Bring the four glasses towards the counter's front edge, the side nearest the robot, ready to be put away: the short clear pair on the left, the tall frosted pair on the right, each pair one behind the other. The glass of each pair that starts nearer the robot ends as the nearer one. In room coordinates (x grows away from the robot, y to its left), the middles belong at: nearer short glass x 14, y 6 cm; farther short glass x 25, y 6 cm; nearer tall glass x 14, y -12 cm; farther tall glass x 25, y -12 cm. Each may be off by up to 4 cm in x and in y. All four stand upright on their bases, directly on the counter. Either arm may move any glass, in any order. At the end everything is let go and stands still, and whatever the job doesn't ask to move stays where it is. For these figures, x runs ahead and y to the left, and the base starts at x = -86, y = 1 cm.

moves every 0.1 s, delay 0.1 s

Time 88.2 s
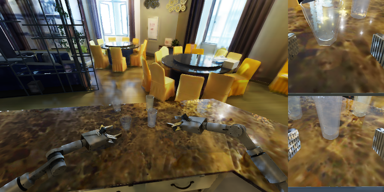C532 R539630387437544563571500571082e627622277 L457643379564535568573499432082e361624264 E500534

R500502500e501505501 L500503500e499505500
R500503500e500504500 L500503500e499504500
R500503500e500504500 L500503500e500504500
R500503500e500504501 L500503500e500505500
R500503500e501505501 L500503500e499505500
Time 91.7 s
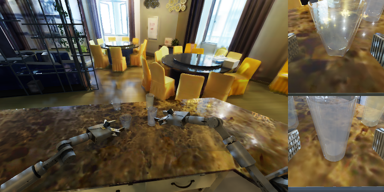C532 R520632401435544562569501572082e610620292 L460644392563534570575499434082e368625274 E500534

R481509511 L516507515
R480511515 L517508519
R482510514 L515507517
R485508512 L513506514
R489507509 L510504511
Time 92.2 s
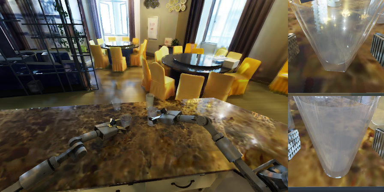C532 R511637408435544562569500573082e603619296 L468648400563534570575499434082e375625280 E500534

R492506506 L507503508
R496503503500500500495 L503502504500499501495
R499501500500500500495 L501501501500499500495
R500500500500500500495 L501500500500500499495
R500500500500500500491 L500501500500500500491
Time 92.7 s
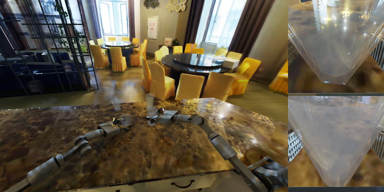C532 R509639410435544562569500573077e600618298 L470649402562534571575499434077e378626283 E500534

R500501500500500500491 L500500500500500501491
R500501500500500500491 L500500500500500500491
R500500500500500500491 L500501501500500500491
R500500500500500500491 L500501500500500500491
R500501500500500500491 L501500500500500500491
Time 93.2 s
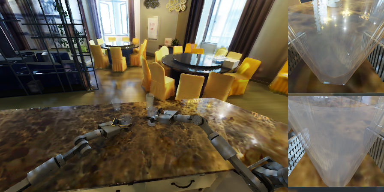C532 R509639410435544562569500573062e600618298 L470649402562534571575499434065e378626283 E500534

R500501500500500500491 L500501500500500501495
R500500500500500500495 L500500500500501500495
R500500500500500500495 L500501500500500500495
R500493500500500500495 L500493501500500500506
R501486500500500500506 L501485500
